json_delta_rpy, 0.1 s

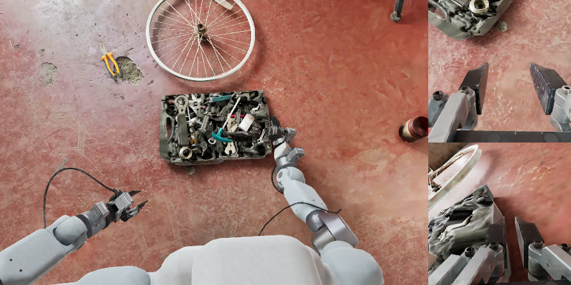R 573 -221 29, 94 9 -32, -7 -87 -48, 12. L 246 290 213, 39 -54 -74, -81 -58 -1, 42. Camera 120 47 1452, 24 -1 -97, -5 -100 0

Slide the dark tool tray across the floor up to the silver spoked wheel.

{"right": {"position": {"x": -0.4, "y": 9.1, "z": 1.0}, "rotation": {"roll": 0.2, "pitch": -0.1, "yaw": 0.9}, "grip": 0.15}}
